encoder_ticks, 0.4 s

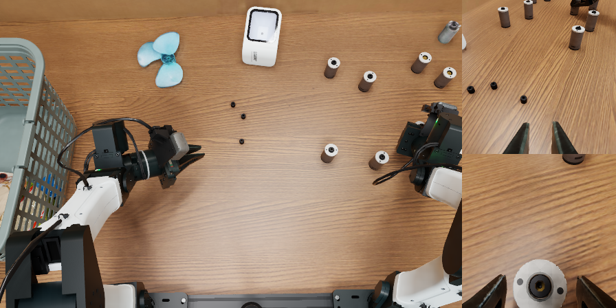R joints -19 100 36 22 -1 0, 382 -385 43, 70 -24 -68, -33 -94 0, 47. L joints 4 89 37 -1 63 51, 312 123 127, 34 -87 -37, -93 -37 2, 13. Camera 33 29 902, 33 3 -94, -1 -100 -4
1830,3184,2456,2295,2039,2048,47,2099,3062,2465,2036,2760,2630,13

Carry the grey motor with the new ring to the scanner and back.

1830,3184,2455,2295,2038,2048,18,2099,3062,2465,2036,2760,2630,13
